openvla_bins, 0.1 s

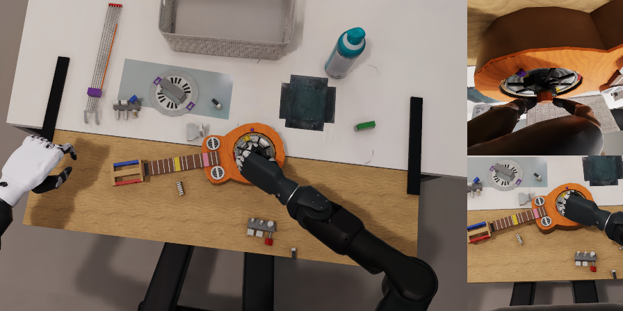R 49 -13 993, -3 -57 82, -99 -9 -10, 18, tips -16 96 167, -15 140 177, -33 104 137, -39 104 115, -53 104 115. L -347 19 876, 52 20 83, 45 -89 -7, 21, tips 42 109 147, 41 159 145, 50 116 106, 63 116 91, 86 113 82. Camera 1038, 0 -20 -98

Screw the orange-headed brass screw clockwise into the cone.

128 128 128 128 128 128 0 128 128 128 128 128 128 128 128 128 128 128 128 128 128 128 128 128 128 128 128 128 95 128 128 128 128 128 128 128 128 128 128 128 128 128 128 128
